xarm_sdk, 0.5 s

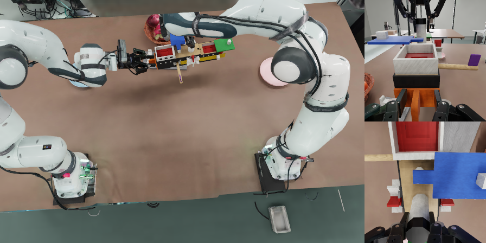R 491 -111 292, 2 -32 -95, 100 10 -1, 31. L 464 88 204, 10 -96 -26, -99 -11 1, 42. Camera -203 -15 1121, 34 -2 -94, -8 -100 -1
right.set_servo_cartesian([491.1, -110.8, 292.3, -179.6, 18.8, 95.6])
right.set_gripper_position(306)
left.set_servo_cartesian([463.8, 88.2, 204.5, 177.1, -75.2, -80.9])
left.set_gripper_position(422)

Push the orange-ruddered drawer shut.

right.set_servo_cartesian([490.0, -107.9, 291.7, -179.5, 18.3, 95.7])
right.set_gripper_position(0)
left.set_servo_cartesian([465.6, 119.0, 208.0, 176.9, -75.8, -80.8])
left.set_gripper_position(615)
